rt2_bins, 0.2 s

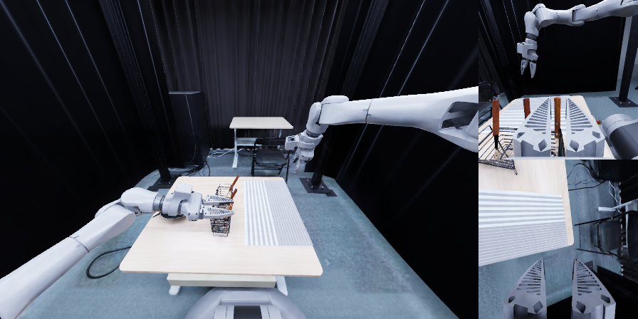R 665 -286 218, 36 -2 -93, 92 -15 36, 73. L 403 62 199, 10 -97 -21, -99 -8 -11, 38. Base. Camera 37 25 626, 87 0 -50, 0 -100 0

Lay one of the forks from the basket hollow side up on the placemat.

0 128 128 128 128 128 128 97 126 128 119 110 128 125 182 128 128 128
